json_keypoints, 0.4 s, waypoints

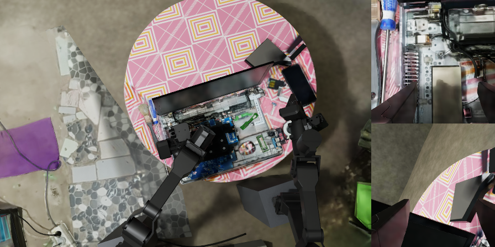R 331 -416 219, 91 -29 -31, -41 -43 -80, 54. L 345 -28 74, 46 5 -89, -3 -100 -7, 48. Camera 227 -12 1511, 11 -3 -99, -31 -95 0
{"right": {"points": [221.9, -381.2, 256.0, 345.7, -399.9, 248.6, 315.5, -431.9, 189.6]}, "left": {"points": [289.4, -34.4, 180.4, 343.6, -62.2, 71.6, 345.5, 5.3, 76.4]}}

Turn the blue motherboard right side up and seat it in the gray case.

{"right": {"points": [221.9, -381.3, 255.9, 346.0, -399.9, 248.7, 315.4, -432.2, 189.1]}, "left": {"points": [300.1, -30.5, 131.8, 354.6, -58.1, 23.1, 355.9, 9.7, 27.8]}}
